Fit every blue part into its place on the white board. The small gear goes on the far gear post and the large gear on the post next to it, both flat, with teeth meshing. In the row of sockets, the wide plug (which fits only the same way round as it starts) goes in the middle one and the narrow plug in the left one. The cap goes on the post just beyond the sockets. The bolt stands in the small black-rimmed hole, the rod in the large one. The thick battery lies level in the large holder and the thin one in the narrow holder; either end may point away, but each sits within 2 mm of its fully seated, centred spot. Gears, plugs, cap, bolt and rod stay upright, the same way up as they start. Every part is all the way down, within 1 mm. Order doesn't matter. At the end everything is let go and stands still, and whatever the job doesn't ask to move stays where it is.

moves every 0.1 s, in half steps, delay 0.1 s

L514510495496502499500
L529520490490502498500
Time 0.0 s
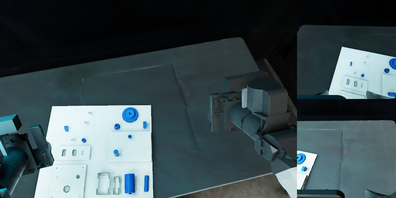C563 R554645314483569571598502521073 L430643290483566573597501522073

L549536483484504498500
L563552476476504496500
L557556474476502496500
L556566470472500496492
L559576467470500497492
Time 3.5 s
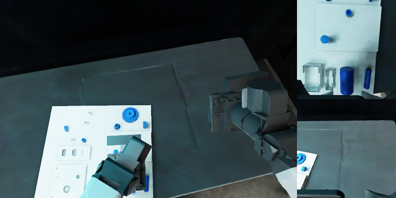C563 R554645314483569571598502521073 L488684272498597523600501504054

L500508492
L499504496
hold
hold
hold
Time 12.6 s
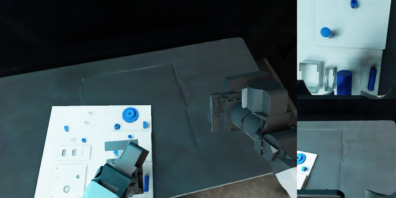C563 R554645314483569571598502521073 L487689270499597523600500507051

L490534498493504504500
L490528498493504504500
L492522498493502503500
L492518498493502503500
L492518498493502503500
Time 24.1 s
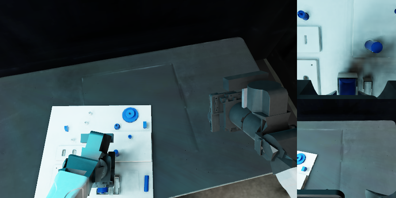C563 R554645314483569571598502521073 L466692274497598518600503501041

L548434507517504496500
L573448513514504495500
L585466508507502496500
L584478501503500497494
L584490499500498498494
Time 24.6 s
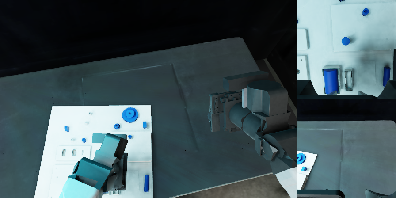C563 R554645314483569571598502521073 L478684272500598522600501495040

L582494499498498500500
L578502502
L568506506500496498500
L556508505
L548506505
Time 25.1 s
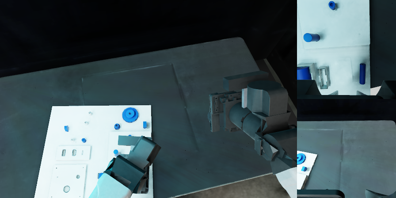C563 R554645314483569571598502521073 L493686269499598518600502493035

L539502507503498497500
L530504511
L523508514505498497500
L519510515505498497500
L518510512505498497500
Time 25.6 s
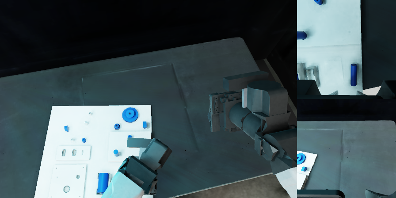C563 R554645314483569571598502521073 L498689269498599517600503494035

L516512512
L516512510
L513514505
L509510504
L505506503
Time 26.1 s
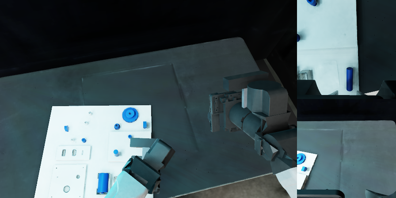C563 R554645314483569571598502521073 L500691270499598518600502495035

L501506502
L501506502
L501506502
L500506500
L499506498
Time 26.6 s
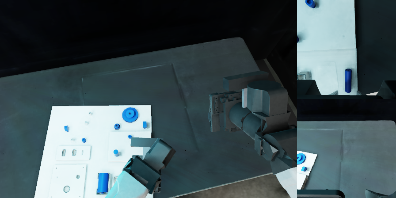C563 R554645314483569571598502521073 L501691270500598519600501495035

L499504498
hold
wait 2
L503510505
L504516509
L504520511
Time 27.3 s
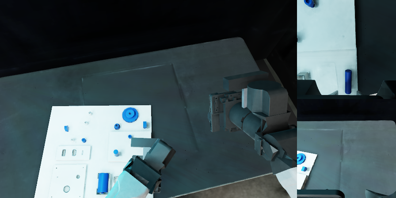C563 R554645314483569571598502521073 L501692271500598519600501495035

L502514509
L500510508
L500510508
L500512508
L496516507
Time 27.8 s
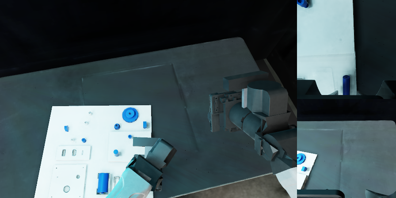C563 R554645314483569571598502521073 L502695272500598519600501495035

L495512505
L495506503
L495502503
L497500505
L495500505
L495500503
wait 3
L498498501500502500465
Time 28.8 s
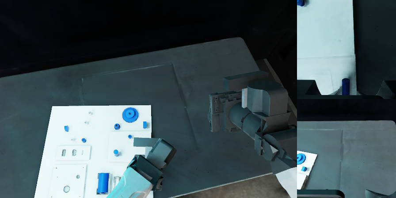C563 R554645314483569571598502521073 L502697272499598519600502495035

L498498501500502500465
L500498502500500500480
L500498502500500500489
L500498502500500500489
L500498502500500500489
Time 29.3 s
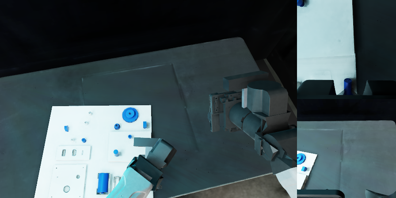C563 R554645314483569571598502521073 L502697272499598519600502494011

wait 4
L503484503503500497490
L505470505505500495490
L495438505505498495490
L486404507505498495490
L468400513510496492490
L456412522515496487490
L444436511512496491490
L431466498505498495490
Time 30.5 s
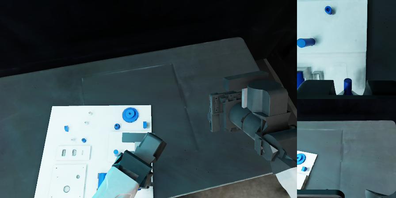C563 R554645314483569571598502521073 L494686273498598519600502498011

L429490485501500496490
L434500482499500498490
L464496487
L483502494505504495490
L491510496506504493490
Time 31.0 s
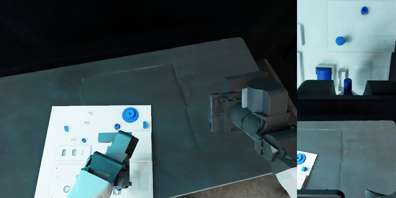C563 R554645314483569571598502521073 L480685272496598518600504502011

L487516493503502495490
L487512493501502494490
L495502495503502495490
L499502494504502493490
L503504495504502493490
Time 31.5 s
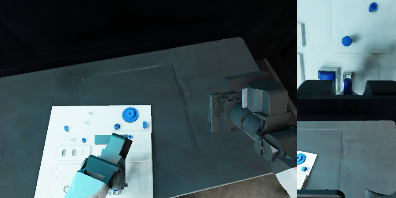C563 R554645314483569571598502521073 L477690272497598519600503502011

L503506495503502495490
L503506497503502495490
L503508497503502495490
L503504495
L503500495
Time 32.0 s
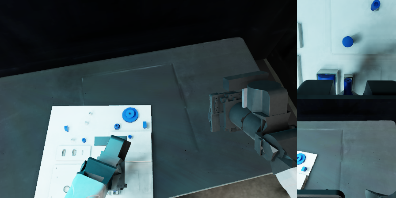C563 R554645314483569571598502521073 L476692272497598519600503501011

L505498495
L505496495
L505496495
L505496497
L505494497
L504492501
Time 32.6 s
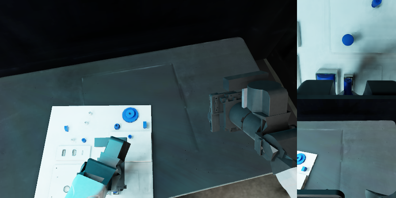C563 R554645314483569571598502521073 L477693271498598519600502501011

L504494501
hold
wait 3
L500502500
L500504498
L500506498498500501490
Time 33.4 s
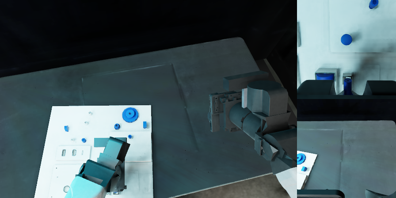C563 R554645314483569571598502521073 L477692272500598520600500501011

L501506496
L500508498496500501490
L499510496
L499512496493500503490
L499514494493500503490
L499516496493500504490
L499520496493500504490
L499518496493500504490
L499518496493500504490
L499516496493500503490
L499516496493500503490
L499516496493500503490
L499516496493500503490
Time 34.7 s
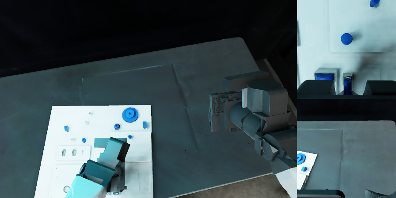C563 R554645314483569571598502521073 L477693271499598519600501501011

L500512498
L500506500
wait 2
L501498502500500500490
L503492503502500500490
L503490503500500500490
L503486503496500499490
L501486502492500498490
L504488507488500497490
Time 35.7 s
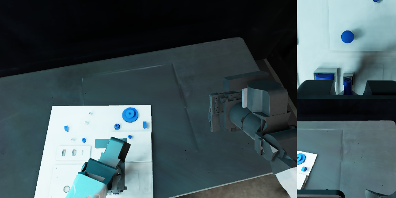C563 R554645314483569571598502521073 L477694270498599516600502501011

L504490509486500497490
L505488514486502497490
L505488514486502497490
L505488512486502497490
L505490512486500497490
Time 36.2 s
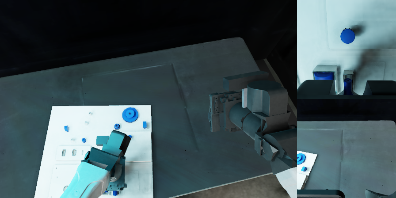C563 R554645314483569571598502521073 L477694269498600503600502500011

L505490512488500497490
L505490514495500497490
L505490514
L503490513
L503490513
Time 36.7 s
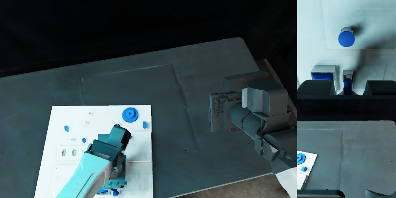C563 R554645314483569571598502521073 L477694268498600496600502500011

L501490513
L502492511
L501496506
hold
hold
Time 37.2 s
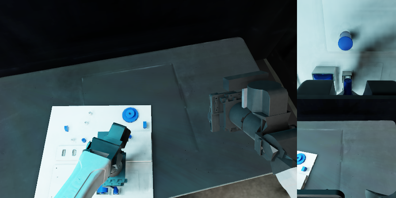C563 R554645314483569571598502521073 L477693270499600497600501500011

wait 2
L499502498498500500490
L497504497496500501490
L497508497
L499508498
L499508498498500501490
L499508496
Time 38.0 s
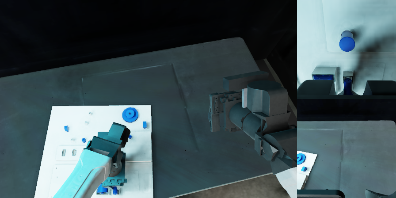C563 R554645314483569571598502521073 L477694270499600494600501500011

L499510498
L500508500
L500508500
L500508500
L500506500
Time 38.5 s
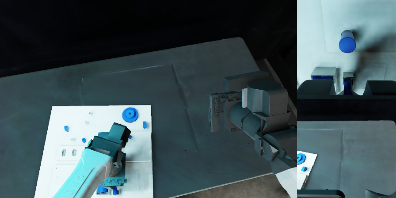C563 R554645314483569571598502521073 L477695269498600493600502500011

L500504500
hold
hold
hold
hold
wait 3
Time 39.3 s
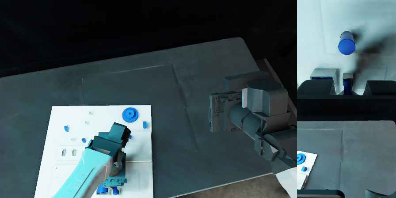C563 R554645314483569571598502521073 L477695270499600493600501500011

hold
L500496500502500500490
L500490500
L500486502504500499490
L501482504
L501482502500500498490
L500482500496500499490
L501482502494500499490
L503484505492502498490
L503490505490502498490
L503492503488502497490
L503492505493500496490
